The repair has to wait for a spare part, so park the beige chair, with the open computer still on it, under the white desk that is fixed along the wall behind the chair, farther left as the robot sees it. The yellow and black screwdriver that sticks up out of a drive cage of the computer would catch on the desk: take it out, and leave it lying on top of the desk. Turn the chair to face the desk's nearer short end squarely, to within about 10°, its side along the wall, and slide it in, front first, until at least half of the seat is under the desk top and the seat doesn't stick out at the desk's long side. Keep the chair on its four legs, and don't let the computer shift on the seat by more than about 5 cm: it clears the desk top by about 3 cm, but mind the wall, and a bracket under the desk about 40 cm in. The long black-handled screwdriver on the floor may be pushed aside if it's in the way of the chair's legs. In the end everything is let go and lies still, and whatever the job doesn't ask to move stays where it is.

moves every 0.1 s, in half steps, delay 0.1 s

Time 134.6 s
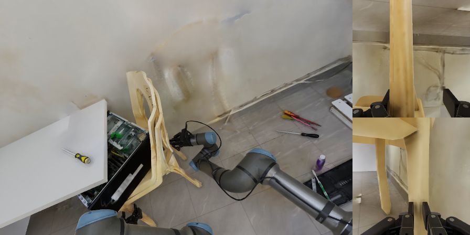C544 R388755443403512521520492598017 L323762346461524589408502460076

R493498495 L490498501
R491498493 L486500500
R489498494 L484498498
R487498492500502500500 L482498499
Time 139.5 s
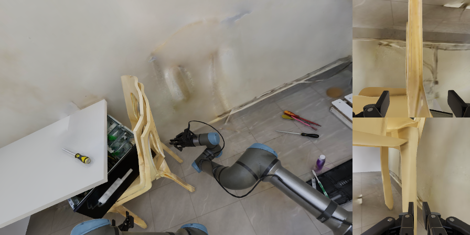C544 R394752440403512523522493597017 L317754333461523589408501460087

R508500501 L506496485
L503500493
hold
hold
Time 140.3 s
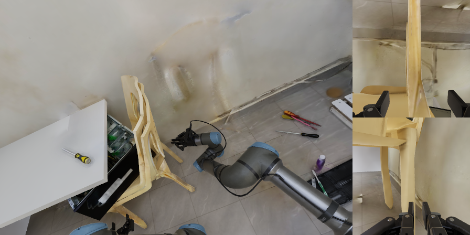C544 R396752440403512523522493597017 L318753330461523589408501460087

hold
hold
hold
hold
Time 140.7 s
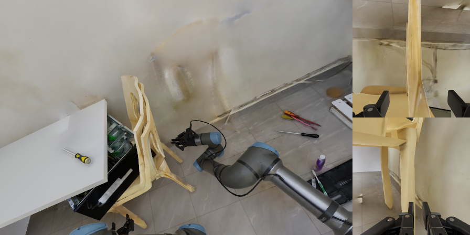C544 R396752440403512523522493597017 L318753330461523589408501460087

hold
hold
hold
hold
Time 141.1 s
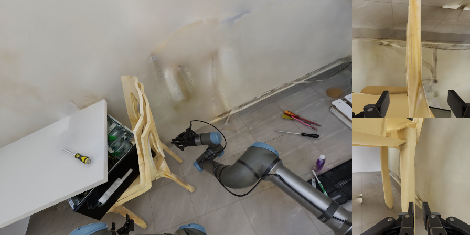C544 R396752440403512523522493597017 L318753330461523589408501460087

done
